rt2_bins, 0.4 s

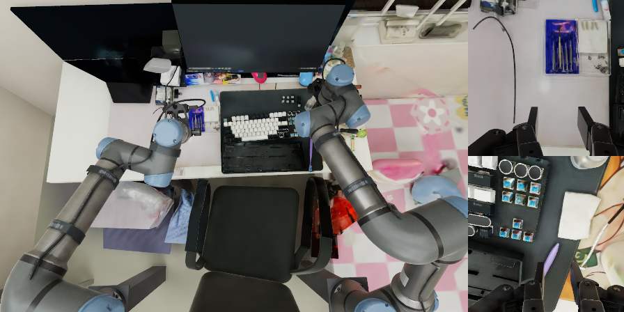R 705 -387 120, -12 -4 -99, 26 -96 0, 28. L 647 147 195, 32 2 -95, 5 -100 -1, 41. Camera 310 -30 1156, 24 -1 -97, -3 -100 0

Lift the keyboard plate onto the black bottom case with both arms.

0 132 156 111 132 111 100 175 175 61 82 127 136 131 165
